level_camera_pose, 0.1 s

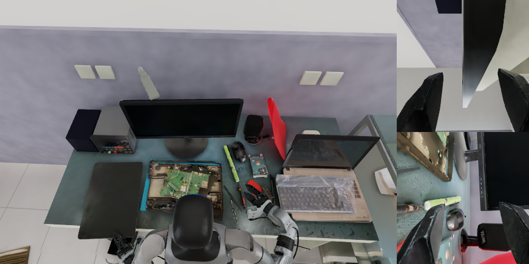R 200 978 363, -65 19 74, 2 -96 27, 50. L -359 1078 201, -60 1 80, 0 100 -1, 48. Camera 1087, -1 83 56, 100 1 0
R550744341435519574502404527050 L410769300440501580500600499048

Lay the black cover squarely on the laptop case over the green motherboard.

L409769301439500579501600500005
